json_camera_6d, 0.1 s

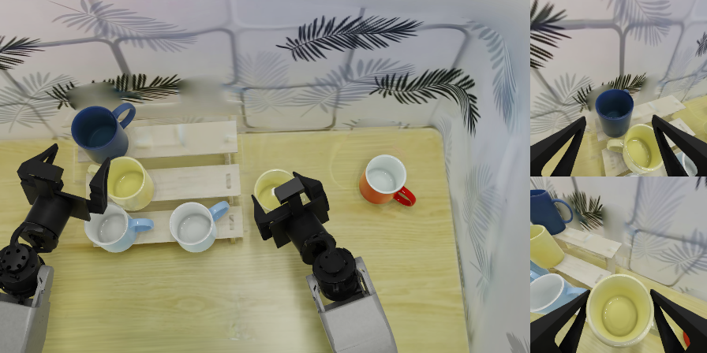R 20 23 1120, -44 -62 65, 87 -47 14, 81. L -303 -31 1040, 27 -80 53, 96 27 -7, 89. Camera 1292, 0 -26 -96
{"right": {"position": [0.020, 0.023, 1.120], "rotation": [-0.220, -0.623, -0.751, 0.871, -0.471, 0.136], "gripper": 0.081}, "left": {"position": [-0.303, -0.031, 1.040], "rotation": [0.085, -0.532, -0.843, 0.960, 0.270, -0.074], "gripper": 0.089}}

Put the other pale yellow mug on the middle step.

{"right": {"position": [-0.001, 0.010, 1.103], "rotation": [-0.232, -0.604, -0.763, 0.854, -0.502, 0.137], "gripper": 0.065}, "left": {"position": [-0.305, -0.026, 1.037], "rotation": [0.072, -0.529, -0.845, 0.966, 0.248, -0.074], "gripper": 0.090}}
